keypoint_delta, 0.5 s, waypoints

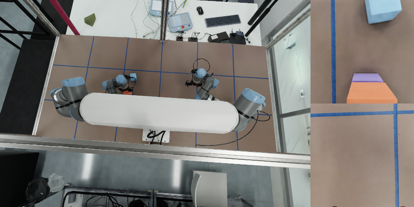R 359 1459 530, 0 100 0, 100 0 -8, 88. L -272 1511 495, 0 100 0, 100 0 -8, 55. Camera 1621, 0 97 24, 100 0 0

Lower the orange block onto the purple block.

R500500500496500501505500500 L500501500532499497466499502
